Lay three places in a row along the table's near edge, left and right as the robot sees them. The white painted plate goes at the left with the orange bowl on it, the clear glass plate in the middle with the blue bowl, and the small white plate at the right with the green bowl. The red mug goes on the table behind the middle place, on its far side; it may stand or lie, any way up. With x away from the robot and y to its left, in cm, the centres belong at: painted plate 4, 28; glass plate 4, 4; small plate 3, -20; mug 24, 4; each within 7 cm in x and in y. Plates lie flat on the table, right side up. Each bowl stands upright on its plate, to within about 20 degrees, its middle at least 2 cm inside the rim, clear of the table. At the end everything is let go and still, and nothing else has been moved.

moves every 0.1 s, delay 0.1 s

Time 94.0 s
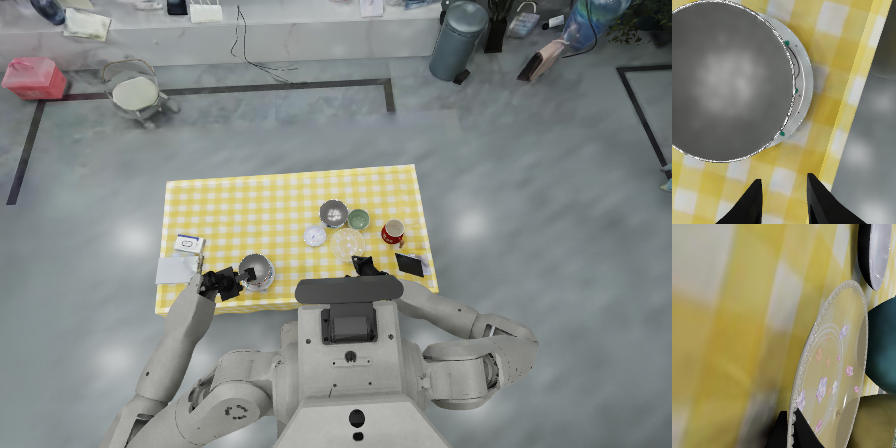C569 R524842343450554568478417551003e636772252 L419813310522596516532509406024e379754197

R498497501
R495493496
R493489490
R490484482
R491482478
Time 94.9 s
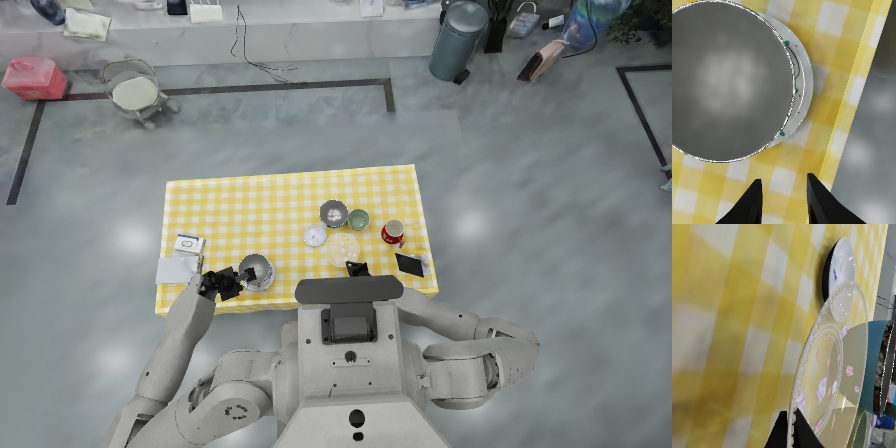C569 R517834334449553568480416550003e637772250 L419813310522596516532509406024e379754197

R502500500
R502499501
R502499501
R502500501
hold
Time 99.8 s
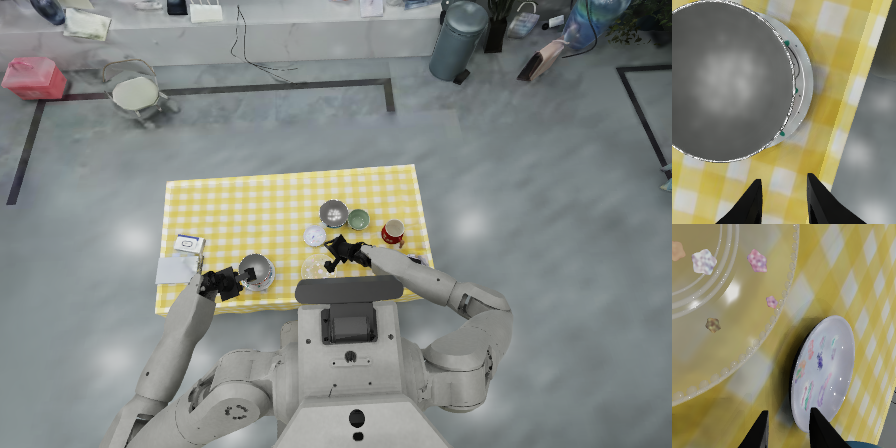C569 R496836354433565536452425546022e622776277 L419813310522596516532509406024e379754197

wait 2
R496503504
R491506507
R489507508
R488505507
R491504506
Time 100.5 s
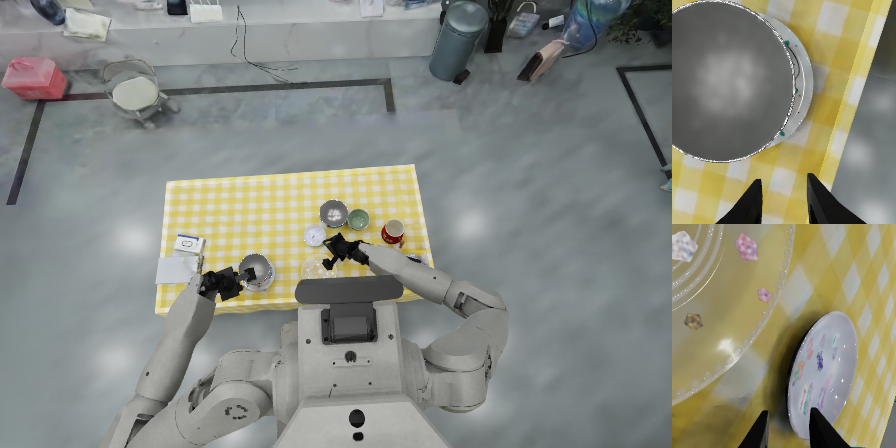C569 R493838357433565537453425547022e619777279 L419813310522596516532509406024e379754197

R492505506
R493505506
R492503506
R491502506
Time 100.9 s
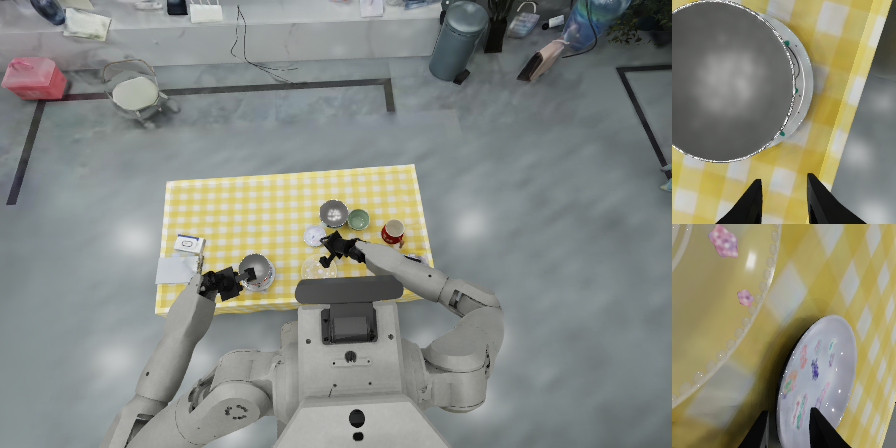C569 R492840359434565537453425547022e616779280 L419813310522596516532509406024e379754197

R491502506
R494501503500499500479
R497500500500499500479
R499500500500499500492
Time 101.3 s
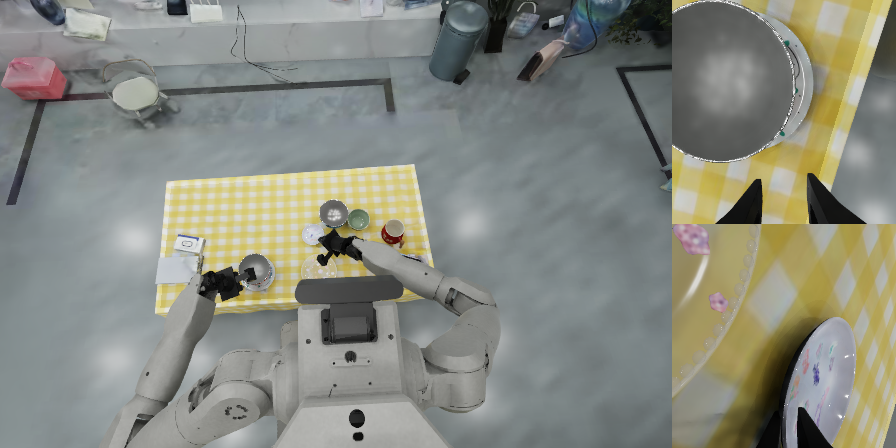C569 R489840361433565536452425546003e613779282 L419813310522596516532509406024e379754197

hold
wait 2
R499495498
R500491496
R500485494
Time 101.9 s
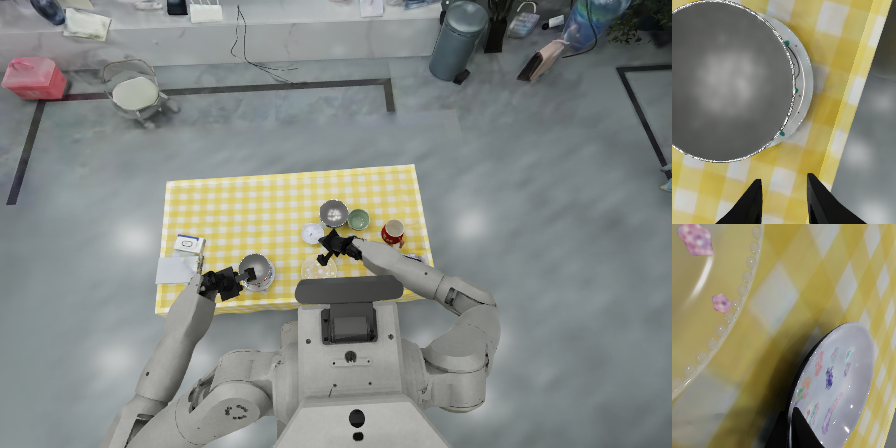C569 R488839360433565536452425546003e613779282 L419813310522596516532509406024e379754197

R500482493
R502487494
R504492496
R504496499
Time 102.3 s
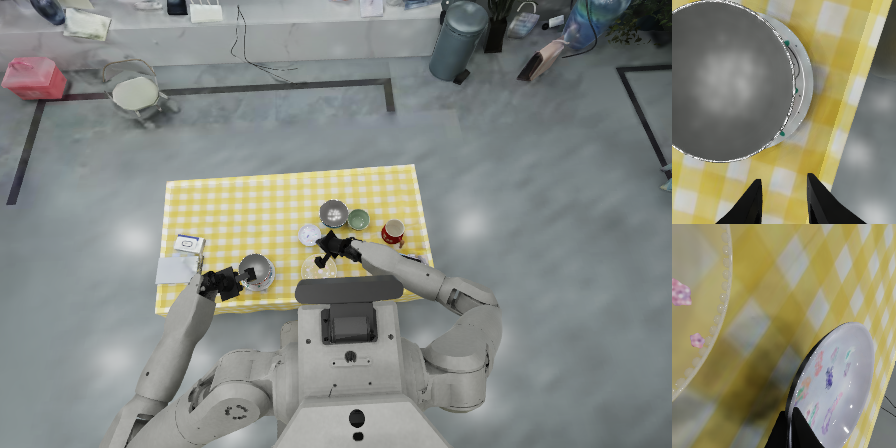C569 R487834357432565535452425545003e615779282 L419813310522596516532509406024e379754197

R503498500
R502500501
R502500501
hold
hold
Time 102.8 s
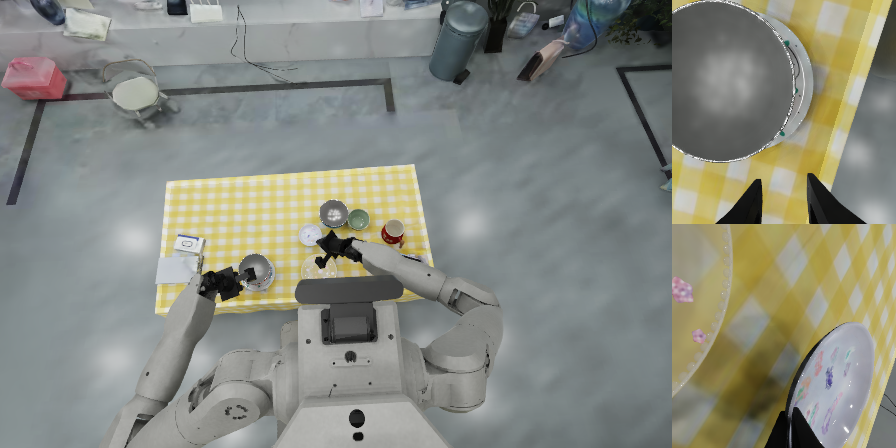C569 R487833357433565535452425546003e615778282 L419813310522596516532509406024e379754197

hold
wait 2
R504498495500501500498
R507497490500502500498
R516494480499505500498
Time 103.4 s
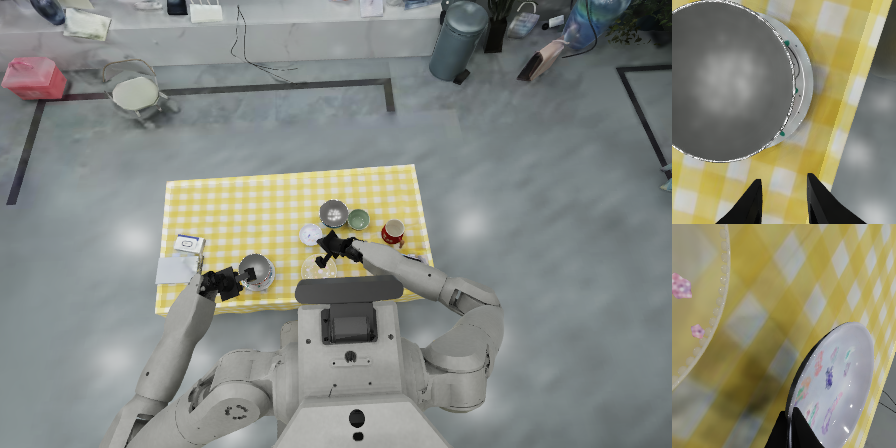C569 R488831357433564537453425546003e618777280 L419813310522596516532509406024e379754197

R522496471498507499498
R533498462498508499498
R542500460498509498498
R550503461498509498498
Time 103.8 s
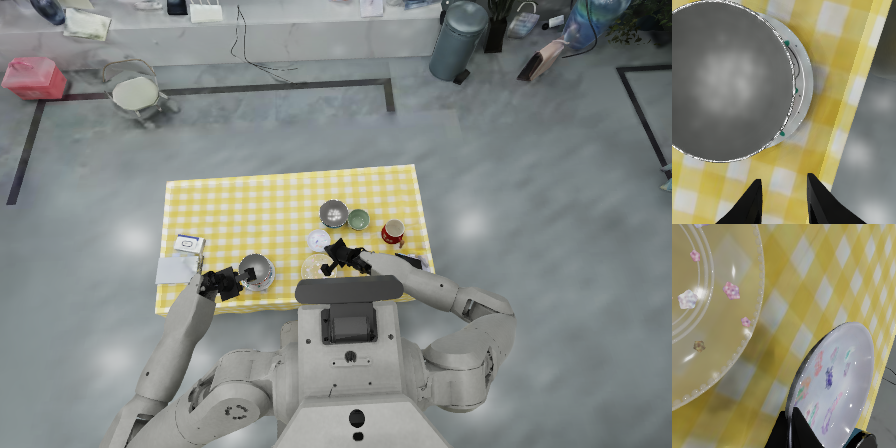C569 R498828347437565543458426552003e626775272 L419813310522596516532509406024e379754197

R552505463498509498498
R553507466498508499498
R553508467498507499498
R554509469498508498498
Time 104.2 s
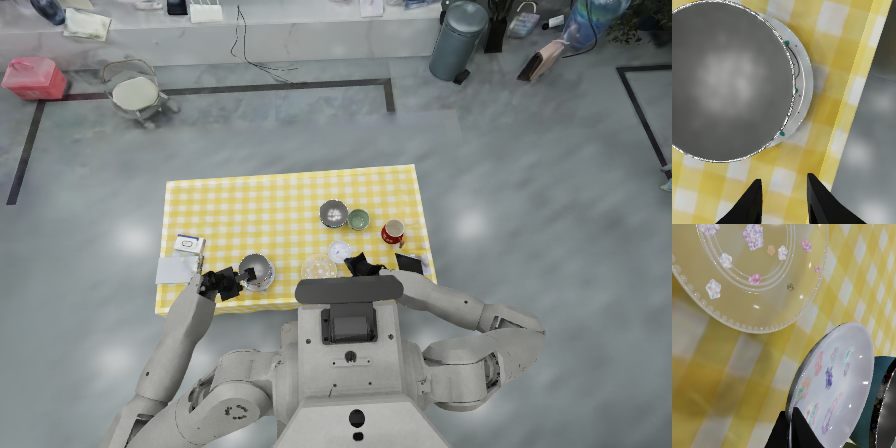C569 R518829335443566549464427558003e641766259 L419813310522596516532509406024e379754197

R555509469498509498498
R549510471498507498498
R544511472497506498498
R533514480498505499498
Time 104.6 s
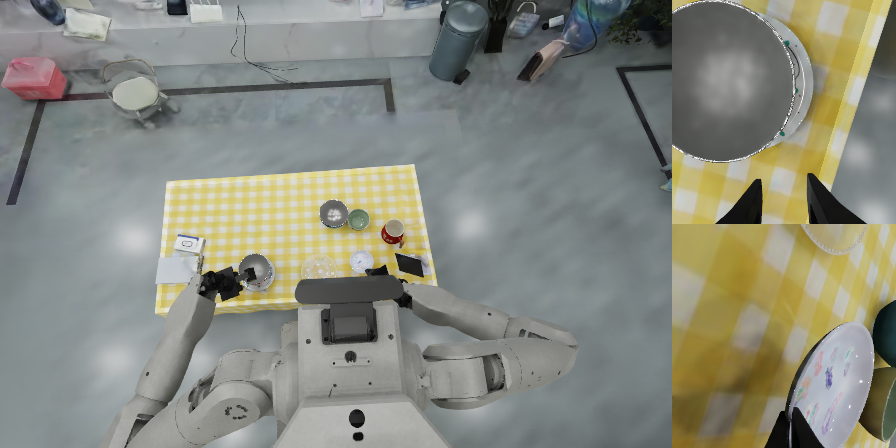C569 R541832324452569554470429564003e654752248 L419813310522596516532509406024e379754197

R524517486499504499498
R513519491
R503517496
R498513498
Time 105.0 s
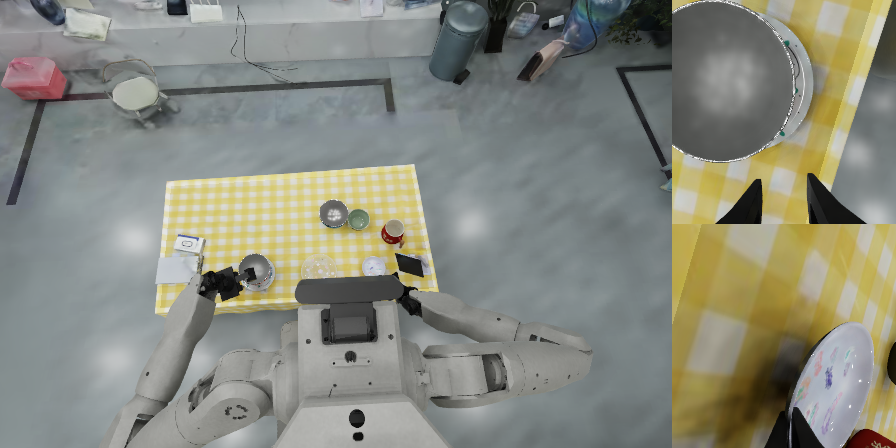C569 R548838321455570555471430566003e657748245 L419813310522596516532509406024e379754197

R496509499
R496504499501500501520
R497502498500500501520
R498502497500499500515
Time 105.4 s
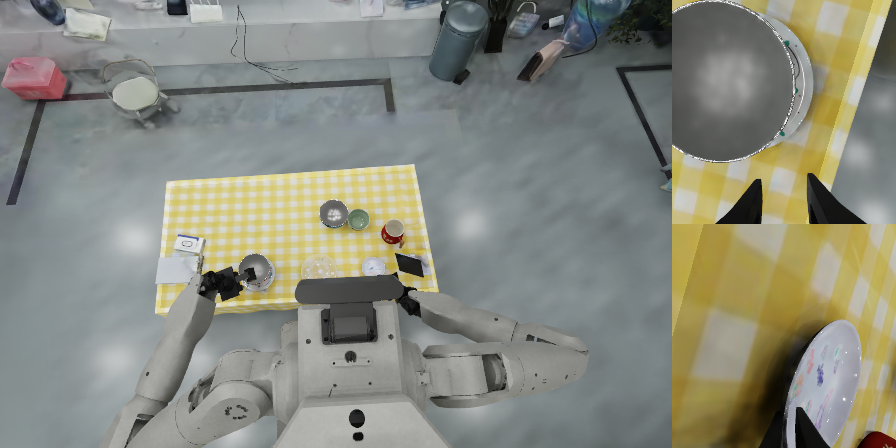C569 R548840322455570556472430565020e656750245 L419813310522596516532509406024e379754197

R499503497
R499502498
R499502499
R498501499
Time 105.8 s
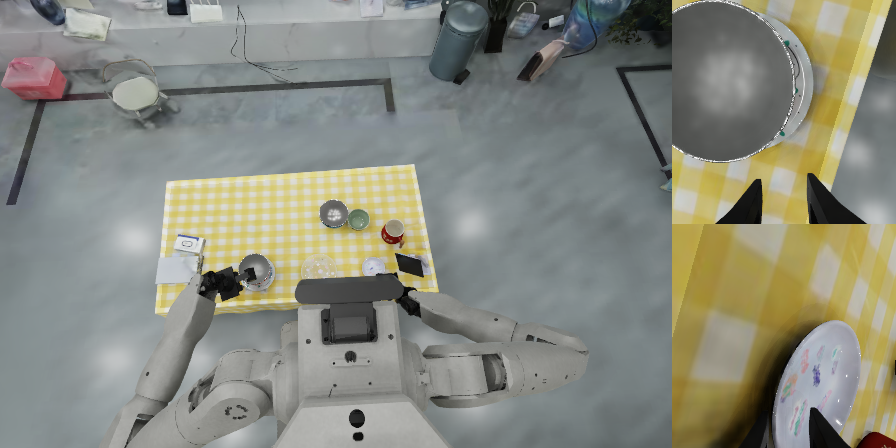C569 R548840322455569556472429565021e656750245 L419813310522596516532509406024e379754197

R499501499
hold
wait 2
R502498493
R505496486
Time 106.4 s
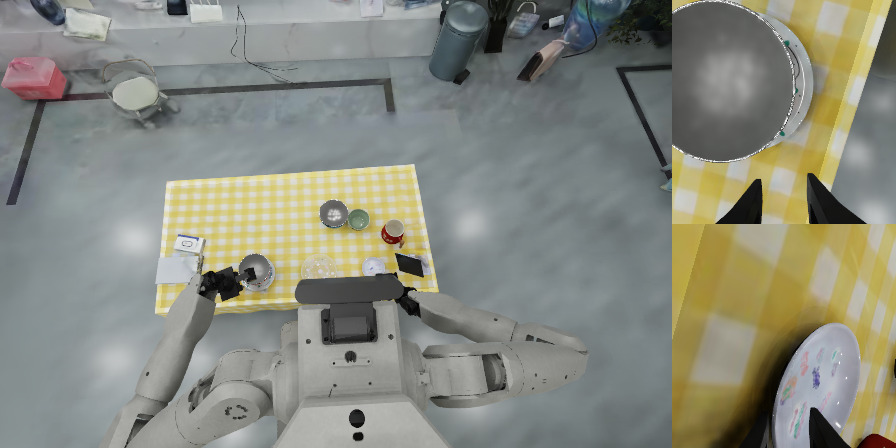C569 R547840321454569556472429565021e656749244 L419813310522596516532509406024e379754197

R507485479497500499500
R511475476494500498500
R500473502490500497500
R496483516492500497500
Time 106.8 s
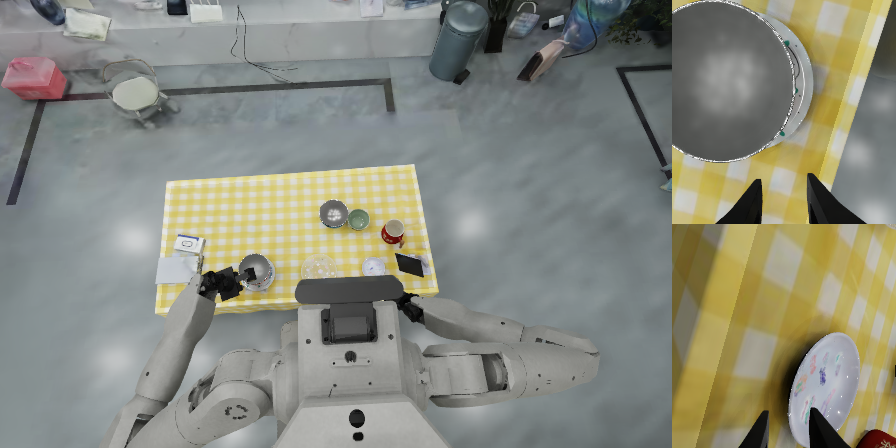C569 R549834311456577546469439573021e658745245 L419813310522596516532509406024e379754197

R485480538494501498500
R485484528495501498500
R479485535494501499506
R483489529494500499506
